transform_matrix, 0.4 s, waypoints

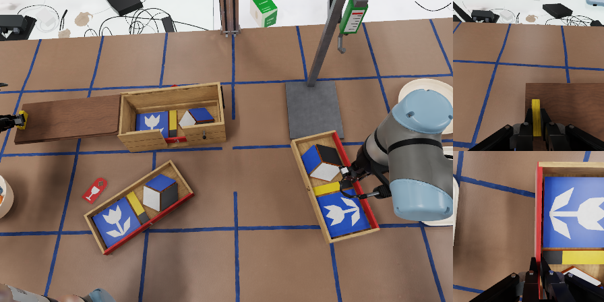R 418 -308 87, -1 0 -100, -22 98 0, 7. L 600 584 135, 64 5 -77, 8 -100 0, 13. Camera 177 -12 798, 42 4 -91, -2 -100 -5
right matrix: -0.977 -0.215 -0.008 0.418 -0.215 0.977 0.000 -0.308 0.008 0.002 -1.000 0.087; gripper: 0.007
left matrix: 0.768 0.085 0.635 0.600 0.067 -0.996 0.051 0.584 0.637 0.003 -0.770 0.135; gripper: 0.013

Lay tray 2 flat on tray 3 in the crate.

right matrix: -0.957 0.292 -0.004 0.465 0.292 0.957 0.002 -0.164 0.005 0.001 -1.000 0.125; gripper: 0.000
left matrix: 0.767 0.084 0.636 0.600 0.067 -0.996 0.051 0.584 0.638 0.004 -0.770 0.135; gripper: 0.000
